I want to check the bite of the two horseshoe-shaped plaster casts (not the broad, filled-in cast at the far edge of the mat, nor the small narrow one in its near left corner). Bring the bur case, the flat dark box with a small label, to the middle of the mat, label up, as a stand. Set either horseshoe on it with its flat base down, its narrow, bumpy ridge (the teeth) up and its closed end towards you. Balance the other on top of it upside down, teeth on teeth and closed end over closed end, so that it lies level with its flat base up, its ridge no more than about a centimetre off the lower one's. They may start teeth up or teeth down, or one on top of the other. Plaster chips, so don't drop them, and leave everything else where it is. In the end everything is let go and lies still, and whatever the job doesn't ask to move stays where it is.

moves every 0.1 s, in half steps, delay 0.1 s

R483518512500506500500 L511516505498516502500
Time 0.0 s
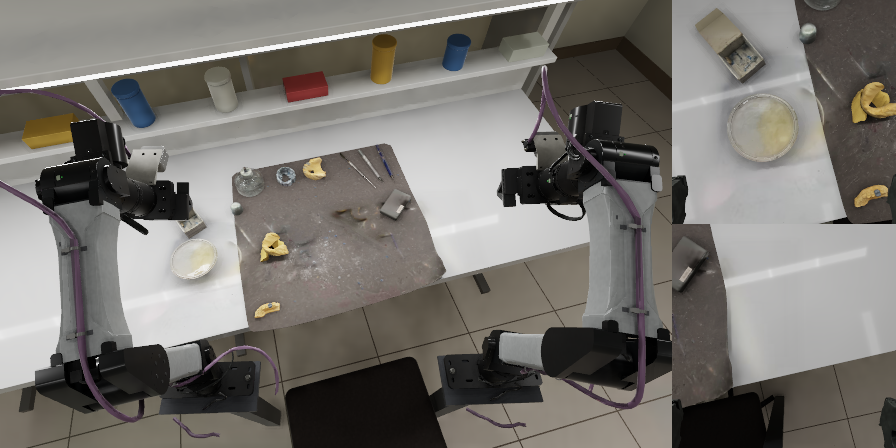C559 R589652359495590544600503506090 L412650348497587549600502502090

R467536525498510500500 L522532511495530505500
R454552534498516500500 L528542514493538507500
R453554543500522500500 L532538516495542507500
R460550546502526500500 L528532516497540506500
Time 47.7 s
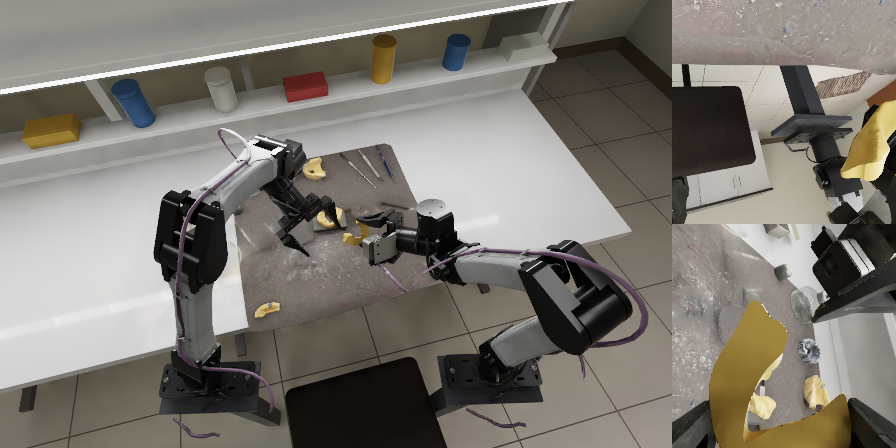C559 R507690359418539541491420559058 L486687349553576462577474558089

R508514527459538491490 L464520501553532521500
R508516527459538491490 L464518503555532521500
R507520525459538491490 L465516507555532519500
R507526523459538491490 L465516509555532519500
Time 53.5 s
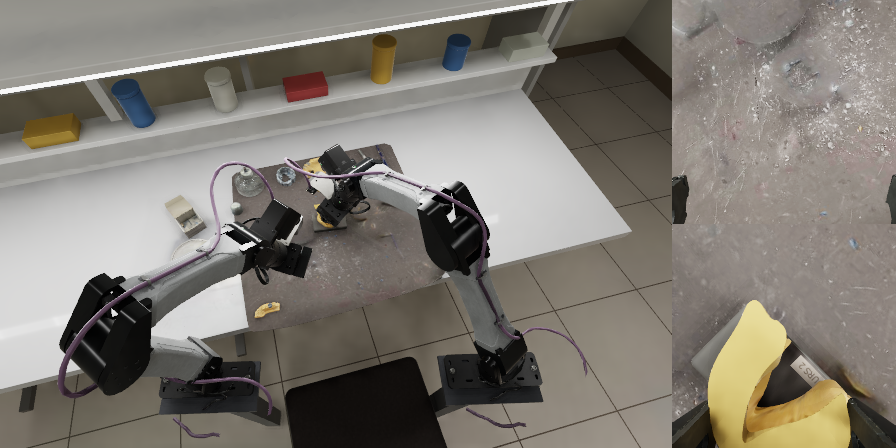C559 R490717390471594518558502582058 L464701346511591541595502469089

hold
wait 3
R496498499
R490498497
R492498497
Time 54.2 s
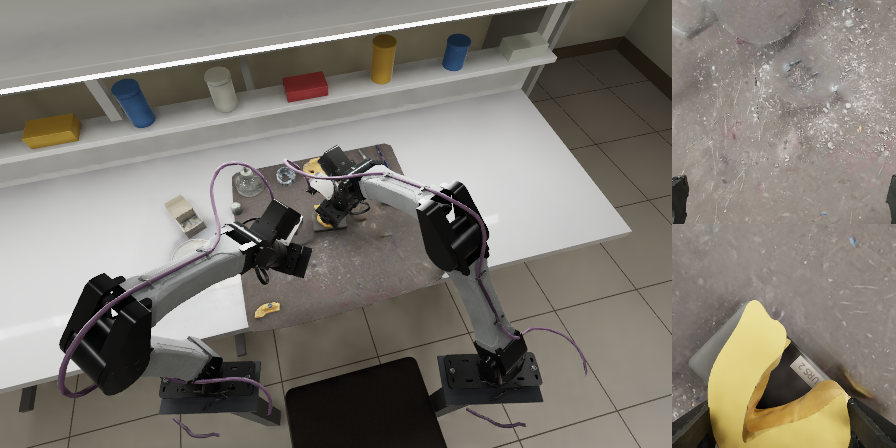C559 R491717390471594518558502581058 L464701346511591541595502469089

R492496499
R492494499
R492492501
R492492501
R492492501
R494492501
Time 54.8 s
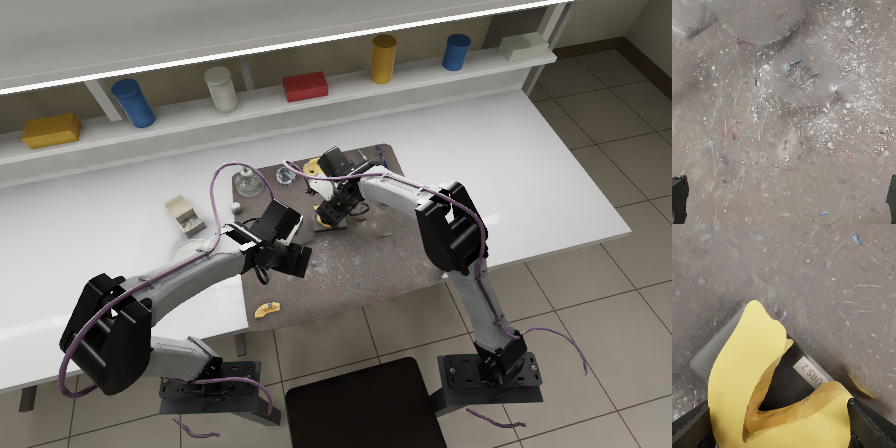C559 R490718389472594518558502581058 L464701346511591541595502469089

R496494501
R498496500
hold
hold
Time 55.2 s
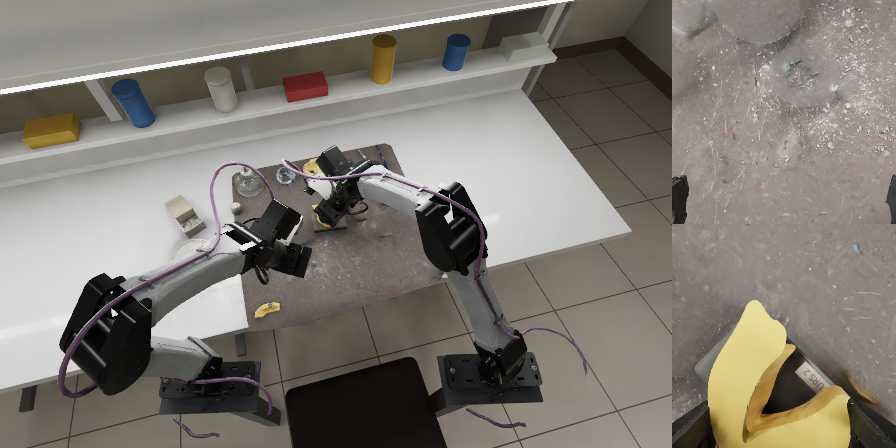C559 R489717390471594519558502581058 L464701346511591541595502469089

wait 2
R500504498
R500506498
R500506498
R500506498
R500506498
R500506498
R502506498
R502506498
R502506498
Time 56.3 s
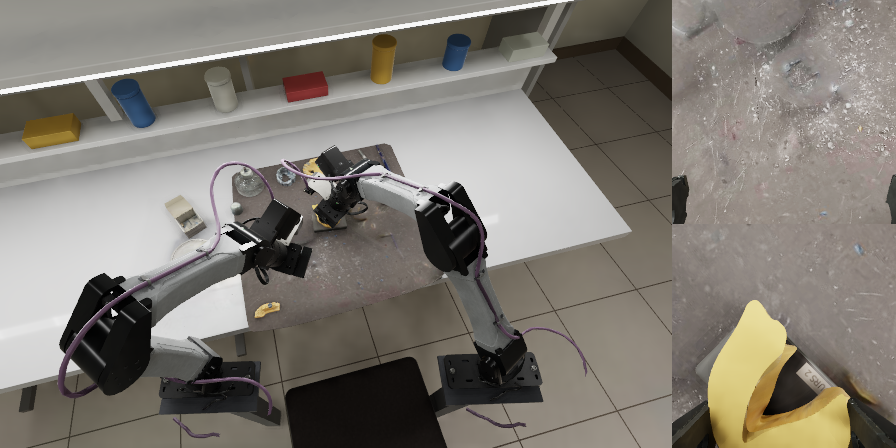C559 R489718389471594519558502582058 L464701346511591541595502469089

hold
R502502498498500498522
R502502498498500498522
R502502498498500498517
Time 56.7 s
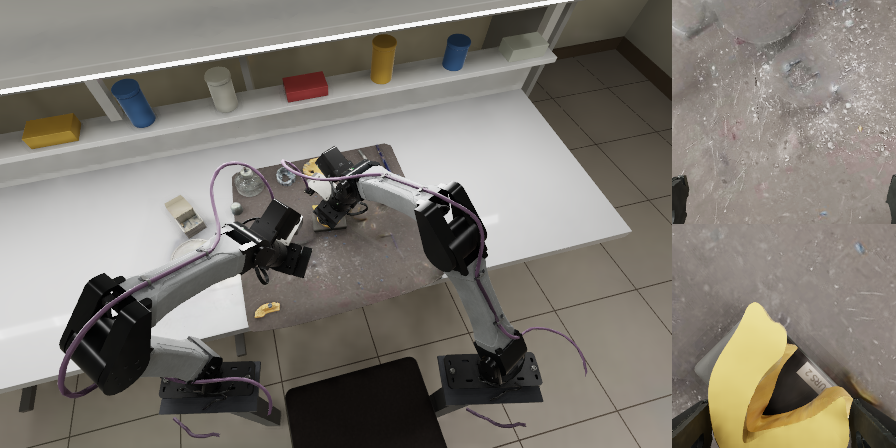C559 R489718389471594519558502582070 L464701346511591541595502469089

hold
hold
hold
hold
